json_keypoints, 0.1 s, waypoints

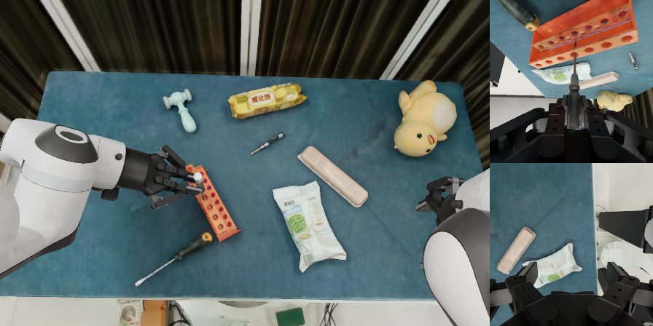R 333 -244 308, -1 1 -100, -100 0 1, 85. L 422 160 171, 6 -83 -56, 100 7 0, 15. Camera 191 56 886, 38 0 -93, 10 -99 4
{"right": {"points": [334.2, -245.0, 427.6, 385.5, -243.9, 307.2, 280.5, -243.9, 308.2]}, "left": {"points": [415.7, 259.5, 238.2, 439.7, 161.1, 171.5, 405.0, 158.9, 171.4]}}

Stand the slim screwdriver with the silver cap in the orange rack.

{"left": {"points": [415.7, 257.0, 231.4, 431.0, 158.3, 164.1, 411.0, 157.3, 164.1]}}
